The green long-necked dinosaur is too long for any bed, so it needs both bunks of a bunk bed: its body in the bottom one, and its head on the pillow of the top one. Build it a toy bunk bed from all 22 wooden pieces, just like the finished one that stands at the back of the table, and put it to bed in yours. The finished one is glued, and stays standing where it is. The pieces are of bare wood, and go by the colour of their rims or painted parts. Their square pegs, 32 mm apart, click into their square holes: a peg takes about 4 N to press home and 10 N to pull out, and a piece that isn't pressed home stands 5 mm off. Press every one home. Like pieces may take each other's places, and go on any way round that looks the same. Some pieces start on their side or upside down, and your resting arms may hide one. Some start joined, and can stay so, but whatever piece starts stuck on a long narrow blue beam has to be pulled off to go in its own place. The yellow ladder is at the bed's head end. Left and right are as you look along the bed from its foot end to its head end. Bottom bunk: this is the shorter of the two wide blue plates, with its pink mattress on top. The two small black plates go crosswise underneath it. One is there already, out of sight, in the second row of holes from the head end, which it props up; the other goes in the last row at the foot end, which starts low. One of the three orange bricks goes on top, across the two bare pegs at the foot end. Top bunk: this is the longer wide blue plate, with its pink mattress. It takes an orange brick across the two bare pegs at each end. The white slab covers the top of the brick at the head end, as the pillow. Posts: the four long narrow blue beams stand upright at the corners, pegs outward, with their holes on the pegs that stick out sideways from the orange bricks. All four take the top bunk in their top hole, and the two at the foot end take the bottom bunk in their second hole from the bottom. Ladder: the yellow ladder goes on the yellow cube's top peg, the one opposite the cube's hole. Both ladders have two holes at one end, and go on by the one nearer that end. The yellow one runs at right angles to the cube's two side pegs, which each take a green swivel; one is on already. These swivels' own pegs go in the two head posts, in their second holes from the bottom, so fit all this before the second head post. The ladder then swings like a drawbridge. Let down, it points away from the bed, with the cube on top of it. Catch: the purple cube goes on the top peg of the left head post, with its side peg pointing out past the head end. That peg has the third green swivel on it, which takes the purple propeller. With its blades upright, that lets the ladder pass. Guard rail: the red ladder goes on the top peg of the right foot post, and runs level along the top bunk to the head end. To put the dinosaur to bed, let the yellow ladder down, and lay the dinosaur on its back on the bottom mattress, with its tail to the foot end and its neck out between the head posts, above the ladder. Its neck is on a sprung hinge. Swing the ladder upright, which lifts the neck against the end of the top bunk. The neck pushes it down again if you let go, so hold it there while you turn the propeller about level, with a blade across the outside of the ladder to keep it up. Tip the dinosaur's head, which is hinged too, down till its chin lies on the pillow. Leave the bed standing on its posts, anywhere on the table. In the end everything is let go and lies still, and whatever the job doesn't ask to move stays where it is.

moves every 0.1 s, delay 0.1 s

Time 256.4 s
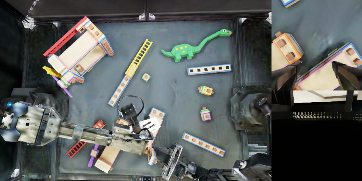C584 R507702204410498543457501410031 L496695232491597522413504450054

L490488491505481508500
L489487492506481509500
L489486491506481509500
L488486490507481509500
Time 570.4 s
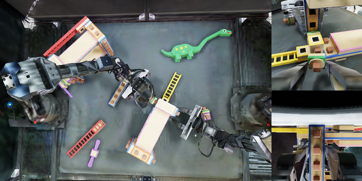C584 R528701247414516547452500412031 L509701260565549442566501575030

L500499498
hold
hold
hold
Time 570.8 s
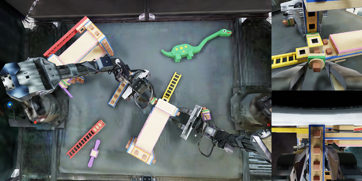C584 R528701247414516547452500412031 L509700259565548442566501575030

hold
L502500499500500501490
L504500498
L505500497
L507500497
L506500499
L505500500
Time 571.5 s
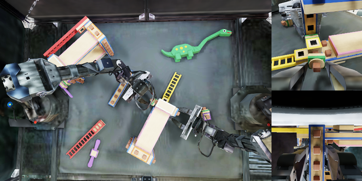C584 R528701247414516547452500412031 L510700258565549441567501574030

L504500502
L503501502
L502502502
L502502502
L502501502
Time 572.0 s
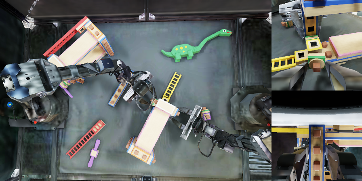C584 R528701247414516547452500412031 L510700258565549442567501575030

L502502501
L500503501
L500502501
hold
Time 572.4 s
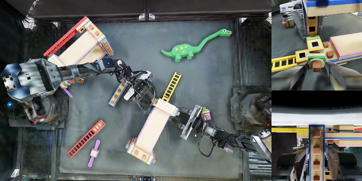C584 R528701247413516547452500412031 L511700258565549442566501575030

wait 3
L501500499
L503500497
L502501497
L501501498
hold
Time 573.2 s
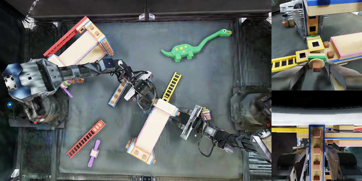C584 R528701247413516547452500412031 L511701258565549442566501575030

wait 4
L501499499
L502500498
L501500498
hold
hold
hold
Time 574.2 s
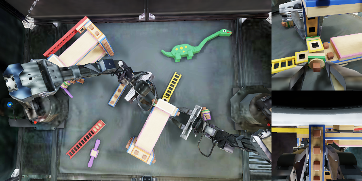C584 R528701247413516547452500412031 L512701257565549442566501575030

hold
hold
L501500499
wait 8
L499500500
L498501496
L497502493
L497502492
L497504491
L497505489
L497506488
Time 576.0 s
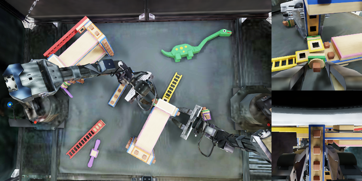C584 R528701247413516547452500412031 L512701257566548443565501576030

L497508486
L497508485
L496509484
L496509484500503502490
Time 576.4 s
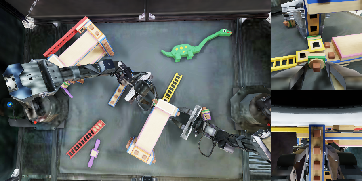C584 R528701246413516547452500412031 L512701258567548443564500577030

L496509483500503502490
L497508483500503501490
L496508484500503502490
L496507484500503502490
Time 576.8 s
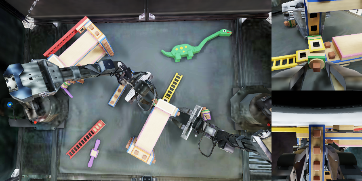C584 R528701246413517547452500412031 L512702258567548444564500577030

L496507484500503502490
L496507484500504502490
L496508484500504502490
L496507484500503502490
L497507484500503502490
L496507483500503501490
L495507484500503501490
L494507485500503502490
L494506485499504502490
L494506484500504502490
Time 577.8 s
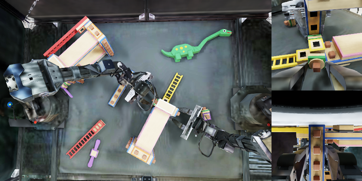C584 R528701246413517547452500412031 L512702257568548444564500577030

L495507485500504502490
L495506485500504502490
L495506485500503502490
L495506486500503502490
L495506486500503502490
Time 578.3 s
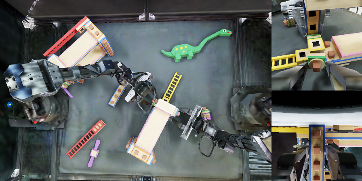C584 R528701246413517547452500412031 L512702257567548444564500577030

L495506486500503501490
L495506486500503501490
L495506486500503502490
L494506487500503502490
L493506487500503502490
L493505487500504501490
L494505487500503501490
L494505487500503502490
L494505487500503502490
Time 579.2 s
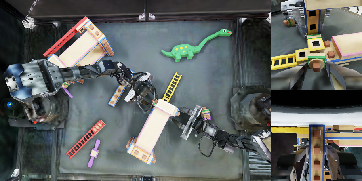C584 R528701246413517547452500412031 L512702257568548444564500577030

L494505487500504501490
L494505487500504501490
L494505487500503502490
L494505488500503502490
L494505487500504502490
L494505487500504501490
L497505486500502501490
L499504485
L500504485500501501490
L500504485500499500490
L500503485499498499490
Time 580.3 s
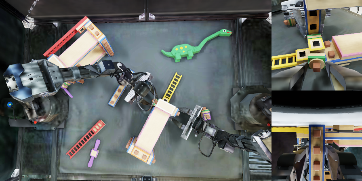C584 R528701246413517547452500412031 L512702258569548445562500578030

L499503483498498498490
L500502483498497497490
L499502484498497496490
L500502484498498496490
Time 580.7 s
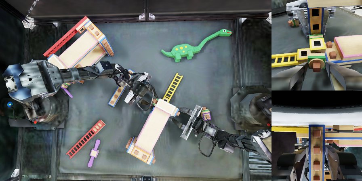C584 R528701246413517547452500412031 L512702258574544449557499582030

L500502485498499496490
L499502485498499495490
L500501486498499495490
L500501486498499495490
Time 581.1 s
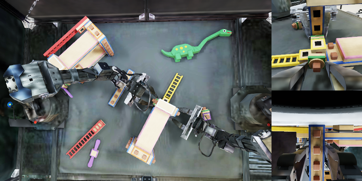C584 R528701246413517547452500412031 L512703258578539452554495584030

L500501486496499496490
L499500487494498496490
L500500487493498497490
L499500488493498497490
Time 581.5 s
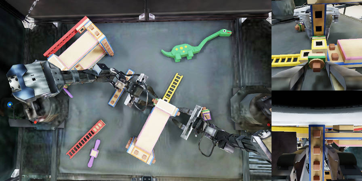C584 R528701246413517547452500412031 L512703258582534454550496586030

L499499488493499497490
L499498488493499497490
L500499489497500497490
L500499491501501496490
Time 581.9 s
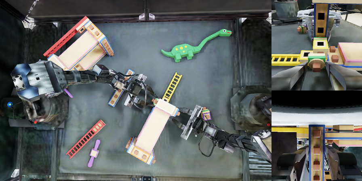C584 R528701246413517547452500412031 L512703257585528455547501589030

L500499491502501497490
L500499490
L500498490
L500498490
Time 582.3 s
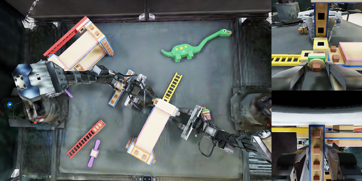C584 R528701246413517547452500412031 L512703258586527456546498589030

L500498489
L500498489
L500498490
L500498490
L500499490
L500498490
L496498494501500502490
L493497498502499504490
L492496500503499505490
L491497500503500504490
